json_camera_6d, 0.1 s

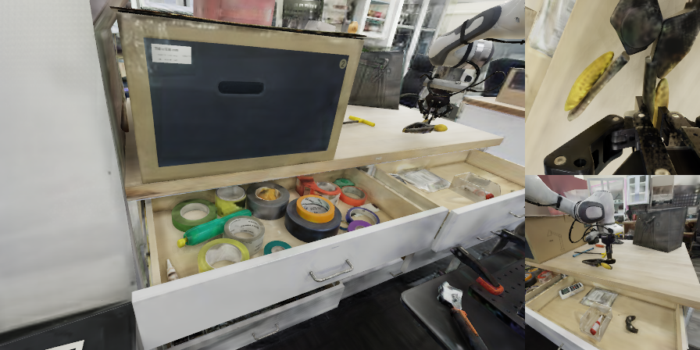R 683 -218 1055, -11 86 49, -77 -38 51, 12. Camera 313, 9 -87 -48
{"arm": {"position": [0.683, -0.218, 1.055], "rotation": [-0.626, 0.329, -0.707, -0.772, -0.385, 0.506], "gripper": 0.012}}

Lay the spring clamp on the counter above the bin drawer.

{"arm": {"position": [0.680, -0.212, 1.073], "rotation": [-0.645, 0.312, -0.698, -0.759, -0.367, 0.538], "gripper": 0.000}}
